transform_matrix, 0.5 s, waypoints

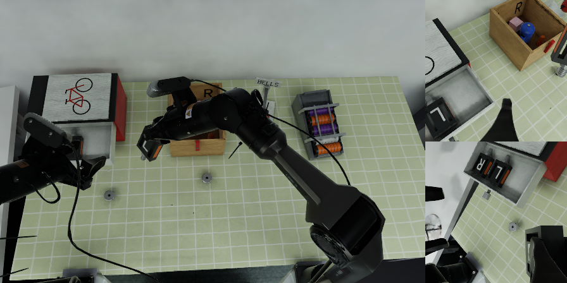R 307 79 288, 15 68 -72, 51 -68 -53, 18. L 256 209 304, 56 -45 -70, -58 -82 6, 63. Camera -1 -7 909, 41 -6 -91, -5 -100 4
right matrix: 0.847 0.508 0.155 0.307 0.284 -0.679 0.677 0.079 0.449 -0.530 -0.720 0.288; gripper: 0.018
left matrix: 0.593 -0.577 0.562 0.256 -0.371 -0.815 -0.445 0.209 0.715 0.056 -0.697 0.304; gripper: 0.063

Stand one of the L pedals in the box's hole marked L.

right matrix: 0.753 0.360 0.551 0.497 0.275 -0.933 0.233 0.025 0.598 -0.023 -0.801 0.209; gripper: 0.004
left matrix: 0.937 -0.115 0.329 0.344 -0.089 -0.992 -0.093 0.343 0.337 0.058 -0.940 0.194; gripper: 0.062
